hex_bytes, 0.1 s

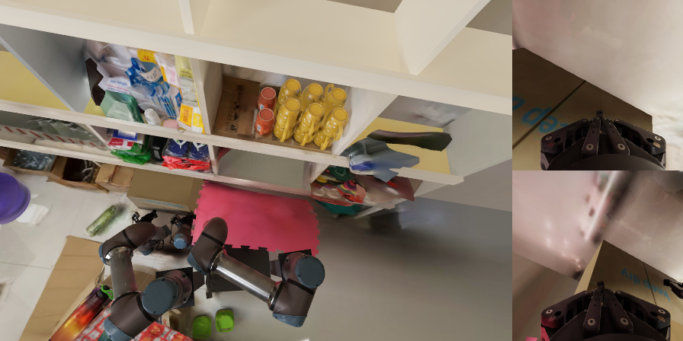R -330 1688 298, -4 76 65, -93 20 -29, 0. L -614 1832 341, 14 70 70, -92 35 -17, 0. Camera 1923, 7 93 35, 100 -7 0

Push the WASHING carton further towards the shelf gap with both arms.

81D80B81E7FA7FF804FFF81B8188218087FB810FF0
